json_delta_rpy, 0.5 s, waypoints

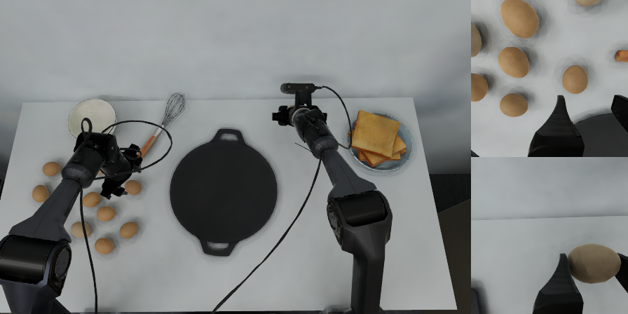R 561 -214 54, 56 0 -83, -2 -100 -1, 55. L 362 235 82, -1 -2 -100, 89 -45 0, 59. Camera 67 -48 985, 36 1 -93, -2 -100 -1

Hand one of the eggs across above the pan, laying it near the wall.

{"right": {"position": {"x": 9.5, "y": -2.1, "z": 0.4}, "rotation": {"roll": -1.1, "pitch": -2.1, "yaw": 1.0}, "grip": 0.50}, "left": {"position": {"x": 0.1, "y": 1.4, "z": -12.6}, "rotation": {"roll": 1.6, "pitch": 0.8, "yaw": 1.0}}}
